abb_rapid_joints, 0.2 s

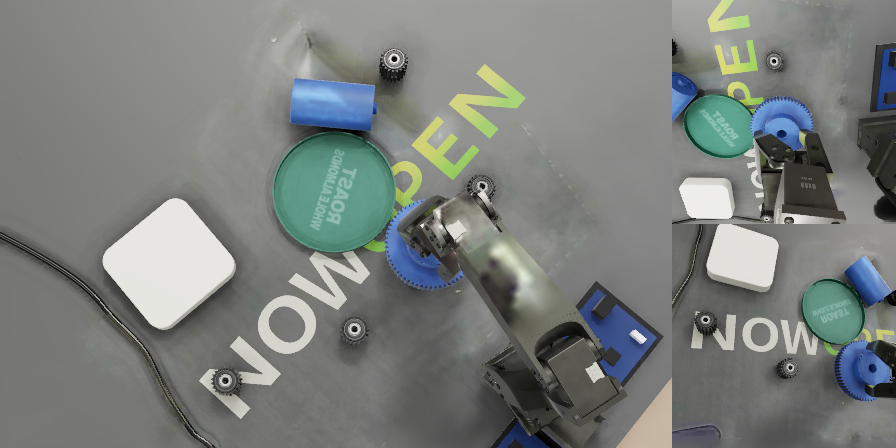R joints 17 -10 29 71 -81, 94 -27 52, 0 0 -100, -99 13 0, 32. Camera 67 103 714, 12 -14 -98, -76 -65 0
MoveAbsJ [17.1,-10.3,28.9,71.3,-80.5], vmax, fine, tool0;
g_MoveTo 31.7;

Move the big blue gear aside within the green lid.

MoveAbsJ [17.5,-6.2,38.8,58.9,-80.4], vmax, fine, tool0;
g_MoveTo 0.0;
